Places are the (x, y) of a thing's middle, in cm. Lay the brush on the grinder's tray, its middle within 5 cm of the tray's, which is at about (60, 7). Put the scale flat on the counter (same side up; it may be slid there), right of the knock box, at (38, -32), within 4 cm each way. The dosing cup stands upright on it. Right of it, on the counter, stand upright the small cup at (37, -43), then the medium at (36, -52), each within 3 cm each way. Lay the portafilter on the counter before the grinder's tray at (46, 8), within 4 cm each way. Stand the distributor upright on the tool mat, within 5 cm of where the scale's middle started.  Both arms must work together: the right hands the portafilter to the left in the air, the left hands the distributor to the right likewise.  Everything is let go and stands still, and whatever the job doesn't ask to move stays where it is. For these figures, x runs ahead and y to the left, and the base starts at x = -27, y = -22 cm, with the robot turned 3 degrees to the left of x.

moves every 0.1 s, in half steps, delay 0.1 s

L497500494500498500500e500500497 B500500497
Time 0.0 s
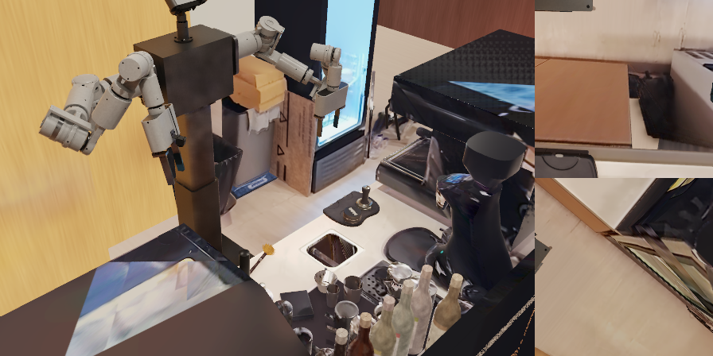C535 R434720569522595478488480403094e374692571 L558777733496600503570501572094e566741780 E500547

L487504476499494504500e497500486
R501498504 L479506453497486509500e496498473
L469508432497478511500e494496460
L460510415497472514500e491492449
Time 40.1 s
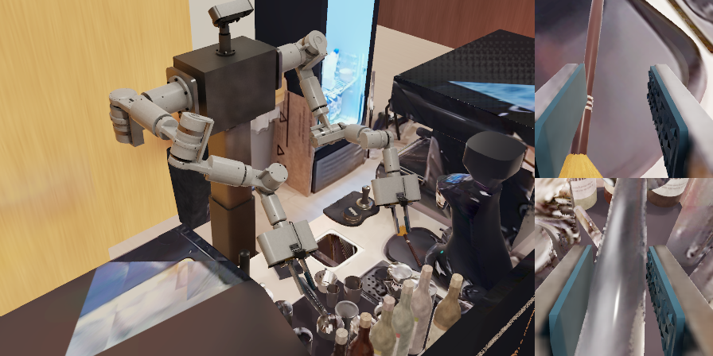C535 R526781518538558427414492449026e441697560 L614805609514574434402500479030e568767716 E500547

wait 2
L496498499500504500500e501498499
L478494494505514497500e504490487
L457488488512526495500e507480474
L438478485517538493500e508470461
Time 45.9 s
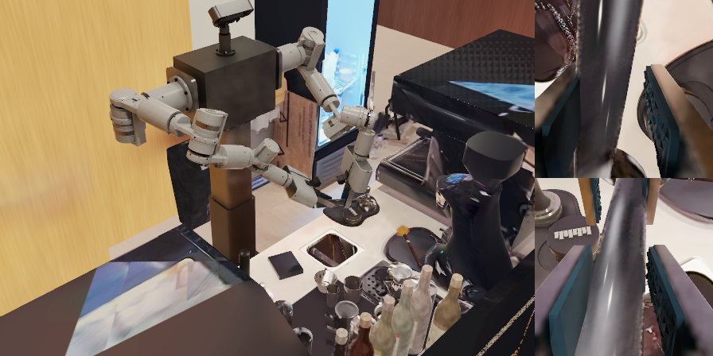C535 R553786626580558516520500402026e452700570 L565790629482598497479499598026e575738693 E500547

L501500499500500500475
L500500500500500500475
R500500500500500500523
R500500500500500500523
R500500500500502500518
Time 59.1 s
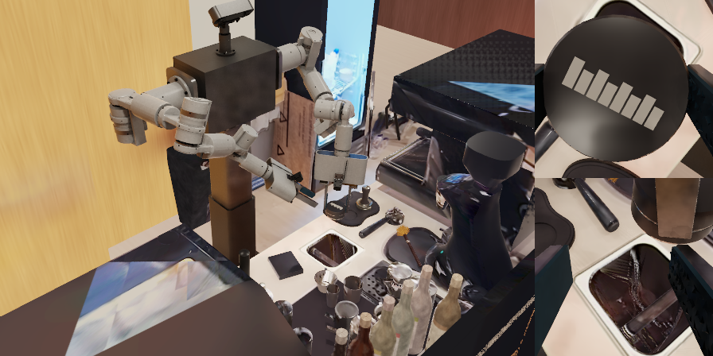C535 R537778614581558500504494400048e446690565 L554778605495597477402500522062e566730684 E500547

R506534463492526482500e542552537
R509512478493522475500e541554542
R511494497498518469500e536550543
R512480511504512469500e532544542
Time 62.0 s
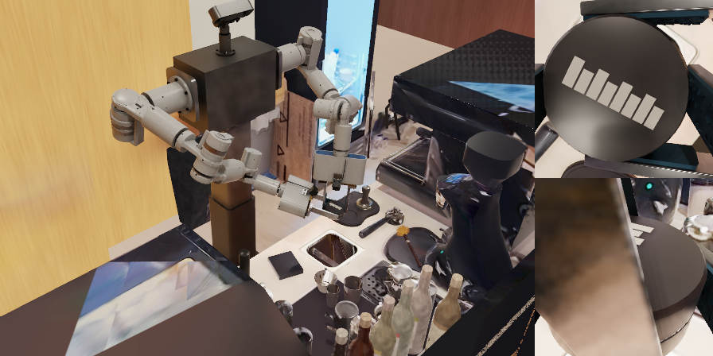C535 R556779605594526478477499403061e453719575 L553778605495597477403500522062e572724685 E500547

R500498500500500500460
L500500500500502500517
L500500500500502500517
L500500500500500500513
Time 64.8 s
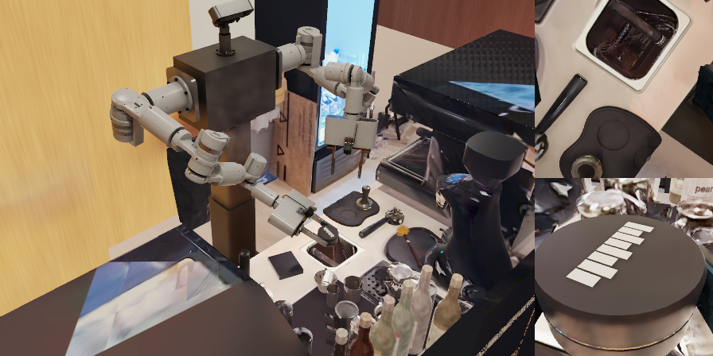C535 R545788571579534449446502416061e450716570 L562753619495597476403500523078e587712691 E500547

R394572325491550495490e495538506
R412540368490538494490e495530506
R447516424491522495490e496520504
R483504474497508497490e499508501
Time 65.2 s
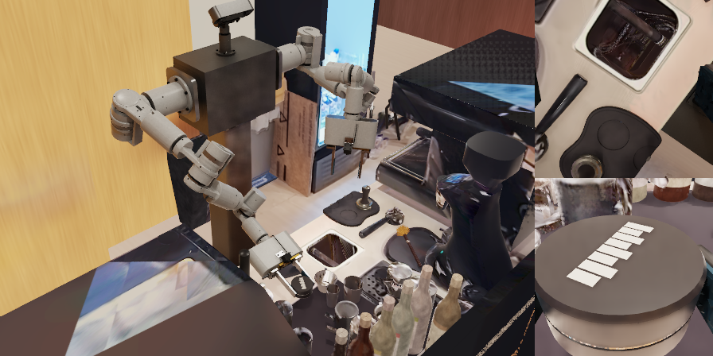C535 R525801537559527424421500439061e448724571 L562753619495597476403500523078e587712691 E500547

R497502497
hold
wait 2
R500512500
R500520500499498501490
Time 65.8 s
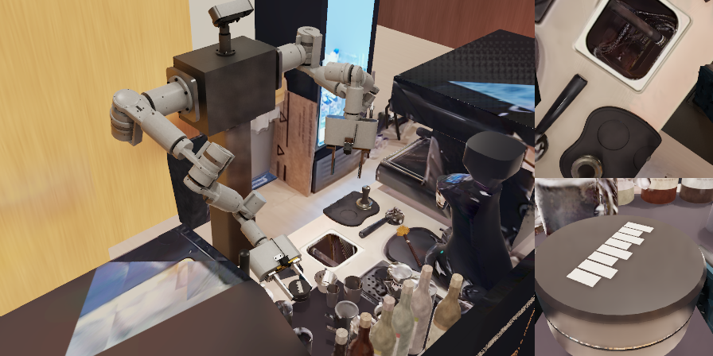C535 R523802535557526422420500441061e448725571 L562753619495597476403500523078e587712691 E500547

R500524503
R500524500
R500524500e484530499
R499522501e482532500
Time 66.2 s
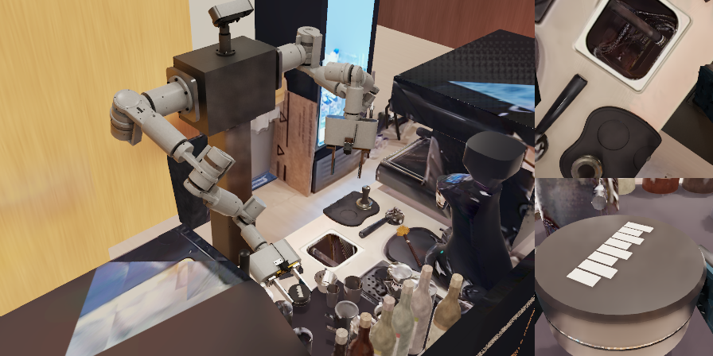C535 R524807536558526423420499440061e448730573 L562753619495597476403500523078e587712691 E500547

R497524500
R500524500
R500524500
R499522501
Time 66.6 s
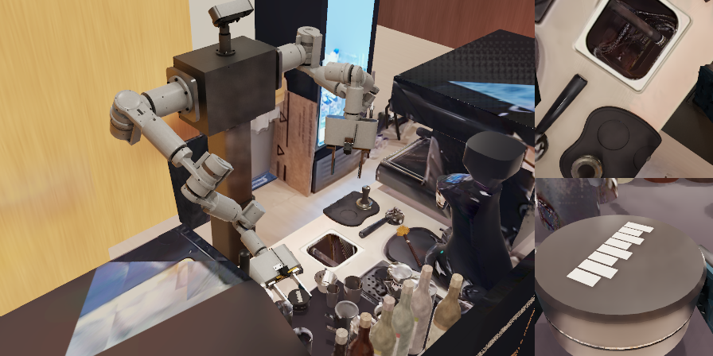C535 R523812535558526423420499440061e445735574 L562753619495597476403500523078e587712691 E500547

R500518500
R501516501e486524504
R500512503e484522499
R497508500
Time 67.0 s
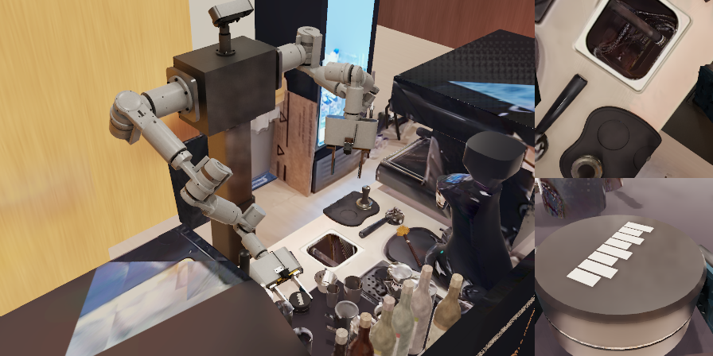C535 R524816536558526423420499439061e444739576 L562753619495597476403500523078e587712691 E500547

R499504499500500500518
R500502500500500500518
R500500500500500500514
hold
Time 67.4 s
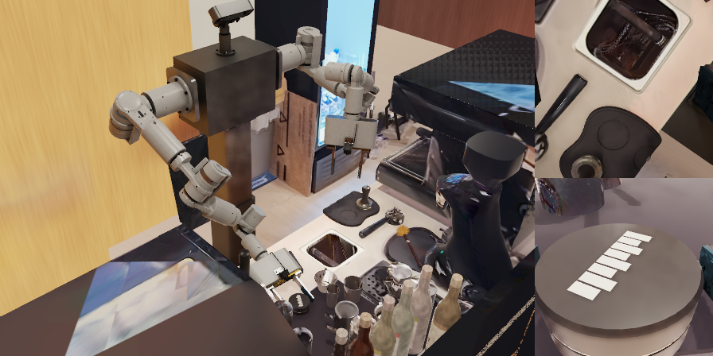C535 R524816536558526423420499440077e443740575 L562753619495597476403500523078e587712691 E500547

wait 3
R500478500
R500456500
R500428497
R500408497
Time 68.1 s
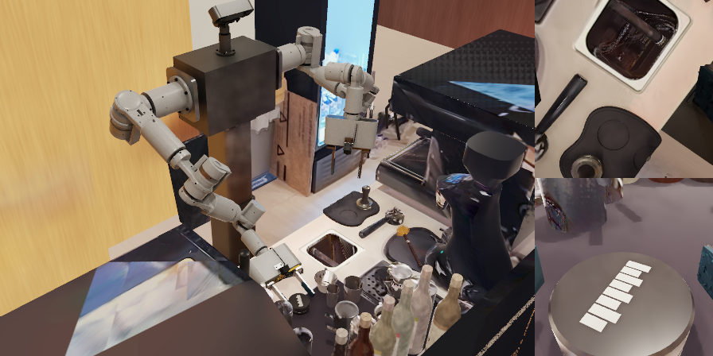C535 R524809536559526423421499439078e444735572 L562753619495597476403500523078e587712691 E500547

R501400496
R501400496e491430465
R501414496e490442472
R500430497
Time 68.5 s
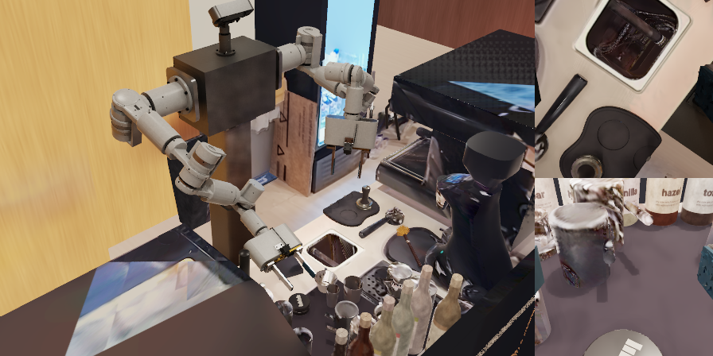C535 R524789536559526423421499439078e443720565 L562753619495597476403500523078e587712691 E500547

R499464499
R500490497
hold
hold
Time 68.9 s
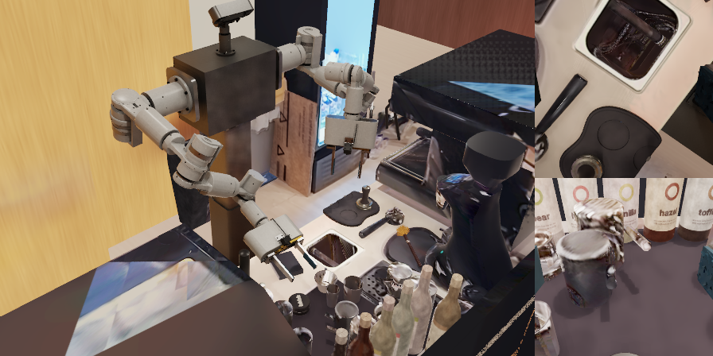C535 R525782536558526423420500440078e443715563 L562753619495597476403500523078e587712691 E500547

hold
R500504500500502503500e501500501
R503514497503504511500e504498504
R507526498510508519500e509494508
R510534504516510525500e512494511
R512542516521508527500e515492513
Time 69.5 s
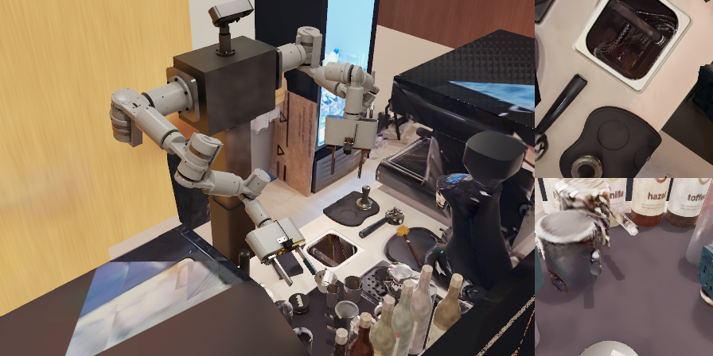C535 R524786534550535421418492444078e444714564 L562753619495597476403500523078e587712691 E500547

R517544532529504528500e516488515
R527542551534500528500e518488516
R536534565537498522500e519490517
R544524577539494516500e519490517
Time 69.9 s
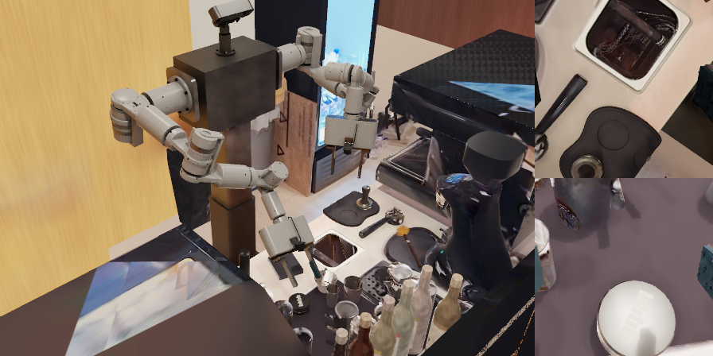C535 R529796543538562431419487443078e447712567 L562753619495597476403500523078e587712691 E500547

R547512582538490512500e516490515
R545502575532490507500e514490515
R537496560524492503500e512492511
R522494536514496499500e506496505
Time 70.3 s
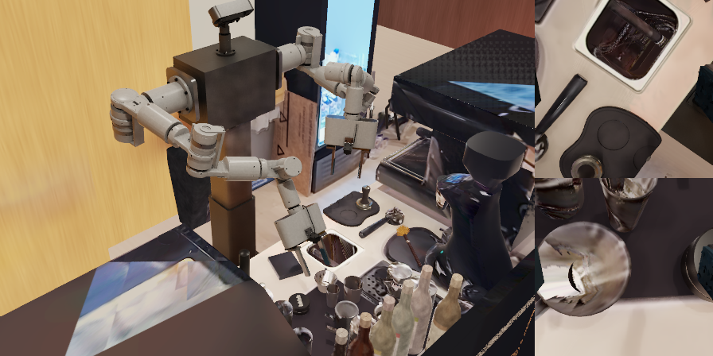C535 R538799559536580452424496435078e451710570 L562753619495597476403500523078e587712691 E500547

R508498512e501498501
hold
hold
hold
